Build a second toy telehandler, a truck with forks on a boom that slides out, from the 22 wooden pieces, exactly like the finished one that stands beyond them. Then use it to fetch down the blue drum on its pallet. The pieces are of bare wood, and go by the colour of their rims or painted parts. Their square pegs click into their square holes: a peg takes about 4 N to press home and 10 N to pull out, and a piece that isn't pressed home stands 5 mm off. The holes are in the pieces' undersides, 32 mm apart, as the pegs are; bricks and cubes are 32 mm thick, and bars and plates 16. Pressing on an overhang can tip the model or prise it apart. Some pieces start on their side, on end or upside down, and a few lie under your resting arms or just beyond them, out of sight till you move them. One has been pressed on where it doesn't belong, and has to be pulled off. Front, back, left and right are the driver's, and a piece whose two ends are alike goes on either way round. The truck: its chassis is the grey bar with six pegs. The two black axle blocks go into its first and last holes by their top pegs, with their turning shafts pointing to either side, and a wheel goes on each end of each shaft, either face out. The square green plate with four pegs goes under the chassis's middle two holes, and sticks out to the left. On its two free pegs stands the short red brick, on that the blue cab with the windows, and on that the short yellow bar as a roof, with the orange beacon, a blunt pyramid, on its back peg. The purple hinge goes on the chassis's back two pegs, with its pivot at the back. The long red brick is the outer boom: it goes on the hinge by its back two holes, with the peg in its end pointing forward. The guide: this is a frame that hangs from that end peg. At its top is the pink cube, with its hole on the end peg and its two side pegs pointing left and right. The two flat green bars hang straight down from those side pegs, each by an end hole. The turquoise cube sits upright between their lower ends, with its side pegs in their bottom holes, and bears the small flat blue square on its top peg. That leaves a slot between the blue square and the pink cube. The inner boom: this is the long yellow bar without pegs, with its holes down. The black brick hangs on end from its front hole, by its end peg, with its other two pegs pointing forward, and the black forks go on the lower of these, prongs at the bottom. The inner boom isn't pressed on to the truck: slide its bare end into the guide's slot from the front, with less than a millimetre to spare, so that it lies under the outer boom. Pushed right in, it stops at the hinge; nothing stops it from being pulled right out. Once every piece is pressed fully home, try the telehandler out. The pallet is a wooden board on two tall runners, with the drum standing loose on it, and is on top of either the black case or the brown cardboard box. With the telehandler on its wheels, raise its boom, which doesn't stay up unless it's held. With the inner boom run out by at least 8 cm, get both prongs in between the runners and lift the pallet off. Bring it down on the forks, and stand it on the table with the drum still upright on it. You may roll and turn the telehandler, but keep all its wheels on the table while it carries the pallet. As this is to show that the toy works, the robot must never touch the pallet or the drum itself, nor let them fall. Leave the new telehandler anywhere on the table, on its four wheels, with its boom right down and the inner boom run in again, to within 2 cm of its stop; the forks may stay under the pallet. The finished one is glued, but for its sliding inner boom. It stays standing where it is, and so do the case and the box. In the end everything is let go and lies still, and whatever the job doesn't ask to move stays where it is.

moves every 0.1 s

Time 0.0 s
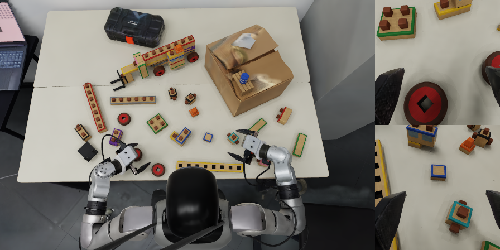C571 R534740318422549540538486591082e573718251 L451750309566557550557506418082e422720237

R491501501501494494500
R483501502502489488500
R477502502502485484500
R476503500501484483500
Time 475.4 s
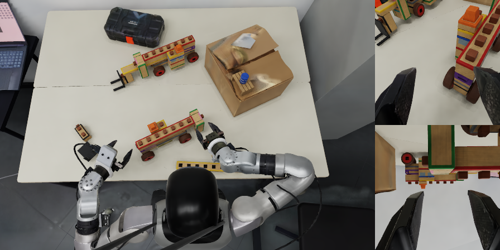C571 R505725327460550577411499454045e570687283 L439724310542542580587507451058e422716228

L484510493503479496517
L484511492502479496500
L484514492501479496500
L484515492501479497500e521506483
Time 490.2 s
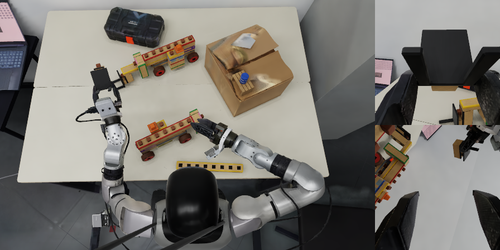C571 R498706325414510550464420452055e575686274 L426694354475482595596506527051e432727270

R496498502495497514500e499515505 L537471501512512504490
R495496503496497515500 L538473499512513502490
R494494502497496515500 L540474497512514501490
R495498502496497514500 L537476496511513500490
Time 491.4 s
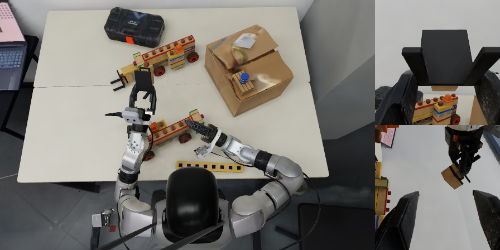C571 R492710327412475541511407465055e569703282 L461687348515462591596485478051e441733269

L519511487496515482490
L516513488495514482490
L515514488494514481490
L513514488493513481490
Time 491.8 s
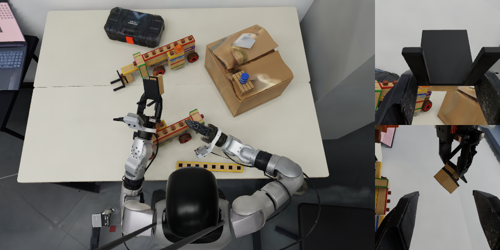C571 R492710327412474541511407466055e569703282 L466695344521466592587463467051e444737263

L512514488492513481490
L511513488492513481490
L512514487492513481490
L512514486492513481490
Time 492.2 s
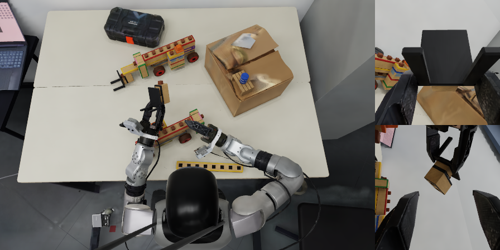C571 R492710327413474541511407466055e569703282 L469702340526472592572441462051e447739257

L513513485492513482490
L513511484491514481490
L513509483492514481490
L513508481492514480490
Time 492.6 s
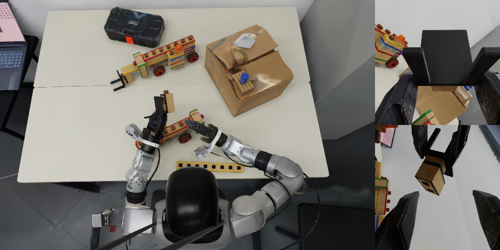C571 R492710327413474541511407466055e569703282 L472708335533477592552424462051e449740251

L514507480493514480490
L514503479494514481490
L512500481495512483490
L510497483496510486490
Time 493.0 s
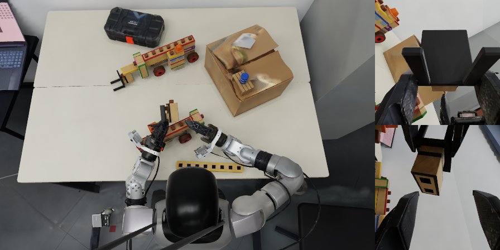C571 R492710327413474541511407466055e569703282 L475711329540478589533413464051e450740245

L509496486498509488490
L508496488499508490490
L507496489499507491490
L506497490499506492490
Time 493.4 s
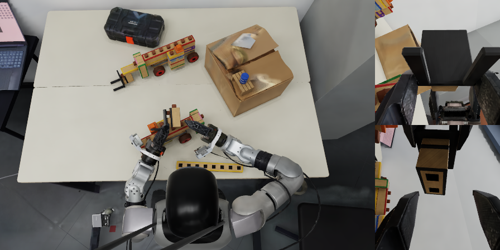C571 R492710327413474541511407466055e569703282 L477711326544477587521409465051e450740242

L506496490499506492490
L506497490499506492490
L505496492499504494490
L504496495500503496490
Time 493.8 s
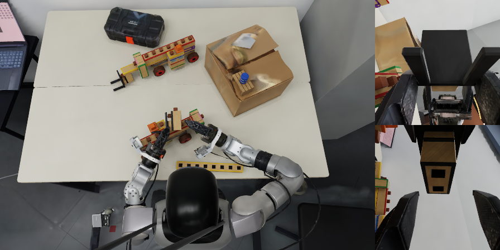C571 R492710327413474541511407466055e569703282 L478711323546476585514407466051e450740239

L503496497501502497490
L503497498500502497490
L503497498500502497490
L503498499
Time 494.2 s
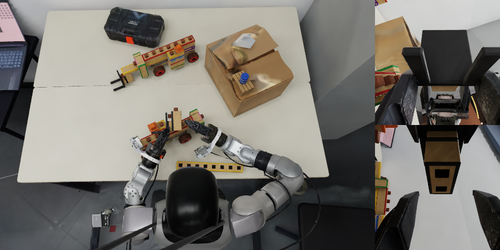C571 R492710327413474541511407466055e569703282 L478711322547475585512407466051e450740239

L502498499
L502499499
hold
hold
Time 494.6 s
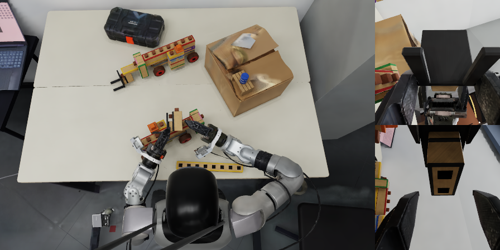C571 R492710327413474541511407466055e569703283 L478710322548474584511407465051e450740239

hold
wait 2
R493498504
R487497507
R485496509
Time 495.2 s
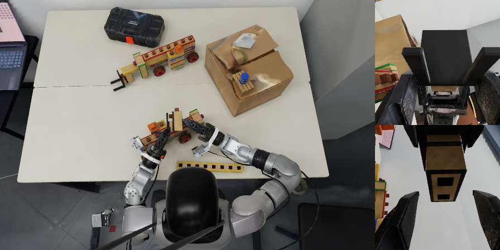C571 R489709328412474540512407466055e567703284 L478710322547474584510407465051e450740239

R492498507
R493498506
R493499505
R492498505
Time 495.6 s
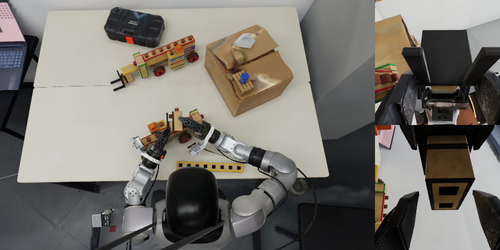C571 R486708329412474541511407466055e565704286 L478710322547474584510407465051e450740239

R493498505
R493497505
R493497505
R495498504
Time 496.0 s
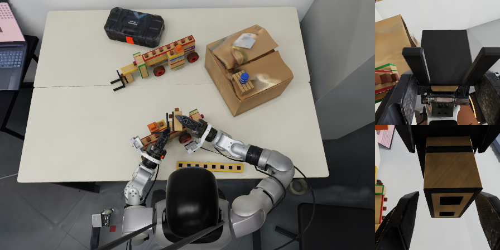C571 R483708331412475541511407466055e563705288 L478710322547474584510407465051e450740239

R498499503
R499499502
R499499501500500500460
R499499501500500500460
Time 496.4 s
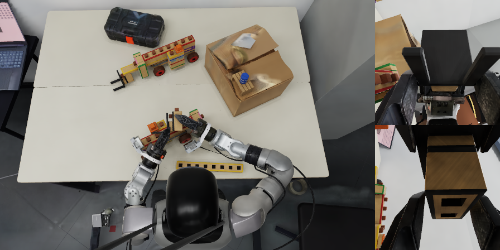C571 R483708331412475541511407466036e563705288 L478710322547474584510407465051e450740239

R500499501500500500460
R500499501500500500469
R500499501500500500469
R500499501500500500469
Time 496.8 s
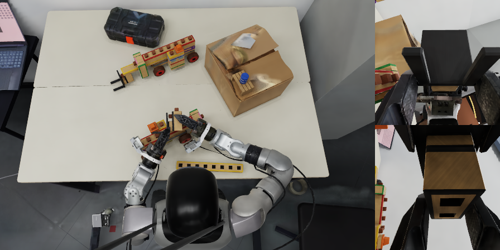C571 R483708331412475541511407466031e563705288 L478710322547474584510407466051e450740239

hold
hold
hold
hold
L500500500500500501516
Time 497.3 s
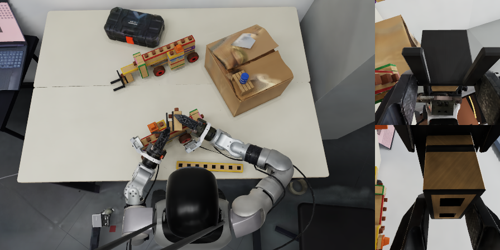C571 R483708331412475541511406466031e563705288 L478710322547474584510407465052e450740239

L500500500500500501516
L500500500500500500513
R499501498
R499501498
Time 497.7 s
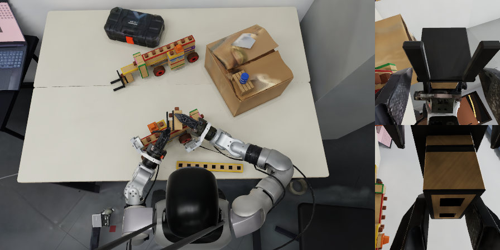C571 R483707332413475542511406466031e563705288 L479710322548474584510407465065e450739238

R499501498
hold
L494503492
L489506483
L490508477498502505500
L494507477498505509500
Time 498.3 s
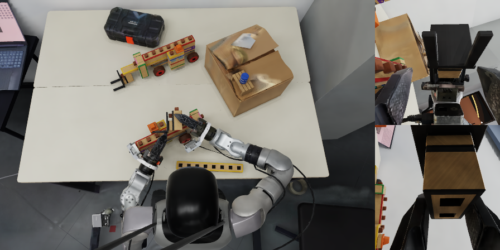C571 R483707331412475541511406466031e563705288 L475714317549478585514406468065e447737232

L496514477496509514500
L496522477494511516500
R500502495492500500490 L493528476492512517500
R500504491485500499490 L490530475491511516500
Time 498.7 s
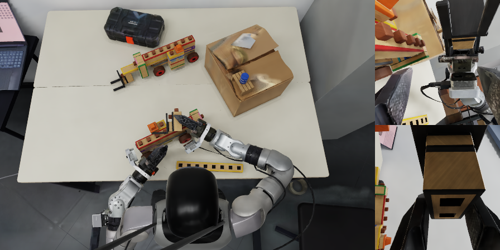C571 R482708330412478542510405470031e563705288 L474722308563496578529409472065e438730227

R501503493486500500490 L491521484494507510500
R501502494486500501490 L487519484494507509500
R501504493483500500490 L482522481492508511500
R501503493485500500490 L483521483492507510500
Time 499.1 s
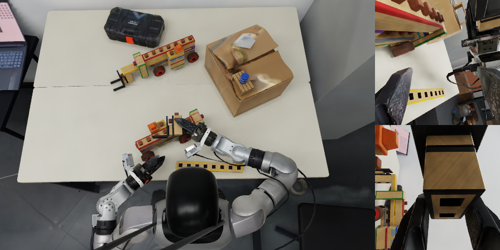C571 R483710327412486545509401487031e566703286 L470730301570512570539411476065e431723224

R500503492485500500490 L478517484492507509500
R501505492483501500490 L471517483491507510500
R502504493485501500490 L471517485492506510500
R501504493485500501490 L466508494494504508500
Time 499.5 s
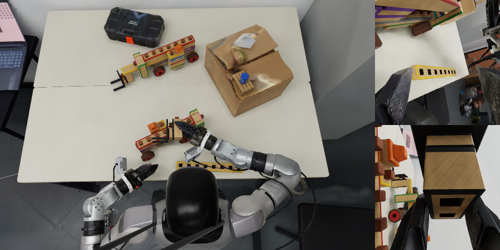C571 R483711325412494547509400503031e567703285 L464735296575524562545413480065e426717223

R501504493485500500490 L459503501495503509500
R501505493484500500490 L454500503495502510500
R501505492484500500490 L458491512500499507500
R501506492484500500490 L462483520504497505500
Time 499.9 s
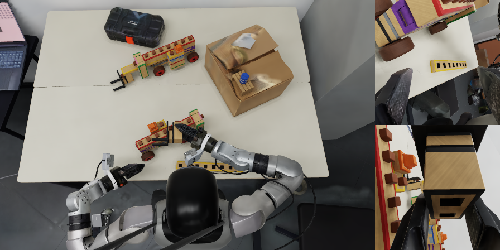C571 R483713322412503547508403522031e568701283 L451734297575534556552417481065e419710228

R501506492484501500490 L465478526506496503500
R500504494489501500490 L474484519504496502500
R501505494489500500490 L479480519507496501500
R501506494487500500490 L481473522511496500500
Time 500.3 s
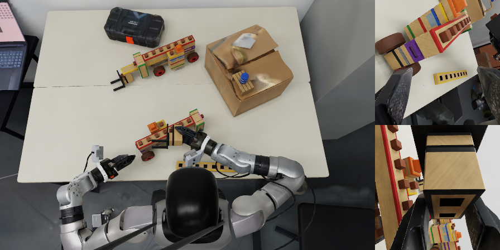C571 R483714320412510546508407535031e569701283 L444728304574531560554419476065e417708234

R501507492485500500490 L479466527515496500500
R500505494489500500490e502504496 L483476520511496500500e498504513
R502507493487500499490e502504496 L486474517512497499500e499507512
R501507491484500499490 L487467517515498498500
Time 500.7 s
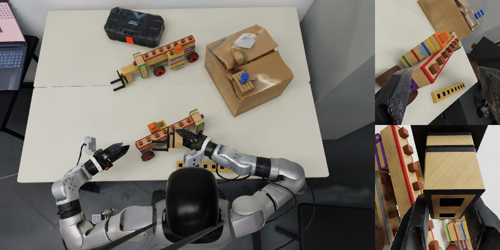C571 R483717317412518544507413548031e570702282 L441719311574520565552422465065e416709238

R500505491486500500490 L488470515514497499500
R501509490483500500490 L489472512517497498500
R501513489480500499490 L491470509521499497500
R501516486477500499490 L492477507516499498500
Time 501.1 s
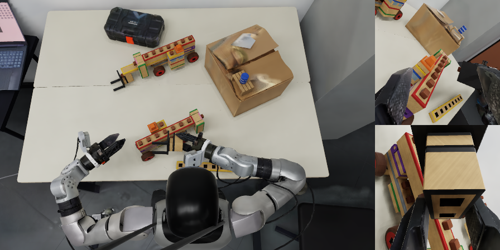C571 R483720314412527540506424565031e570702281 L440710314574504567549429450065e416711241

R501517486476500499490 L492488504508498500500
R501518485476500500490 L493495502502498500500
R501519485476500500490 L494495502502498500500
R500521484476499500490 L494496502e501504502
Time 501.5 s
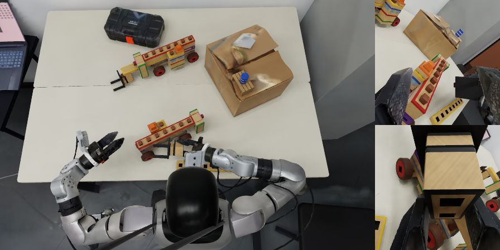C571 R484726309413537531506444583031e570702281 L439709315574502567549430447065e416712241

R500523485476499500490 L494495501502498501500e501504502
R501526486476500499490 L495496500
R501528486475500499490 L497498500
R501530485476500499490
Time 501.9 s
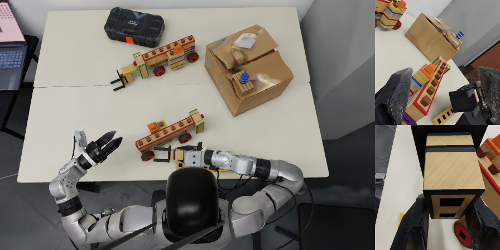C571 R484734305413545520505468595031e569705281 L438708315573501568550431447065e416713242

R501529486478500499490
R501522488483500500490
R501518491487500500490
R500515492489500500490
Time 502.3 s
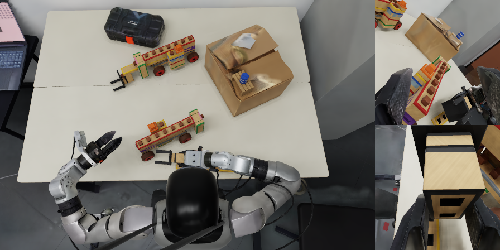C571 R484742302414549512505486599031e569708280 L438708315573501568550431447065e416713242

R499513493491499501490
R500512493492499501490
R500510494493500501490
R500509494494500500490
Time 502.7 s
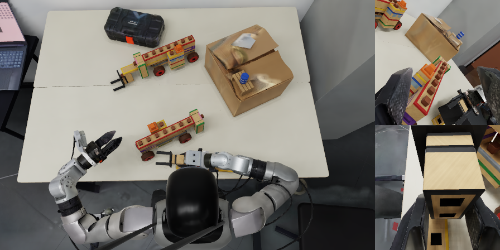C571 R484746301414550508505493600031e568710280 L438708315573501568550432447065e416713242

R500508494494500500490
R500509494493499500490
R500507494494499501490
R499503495496500501490
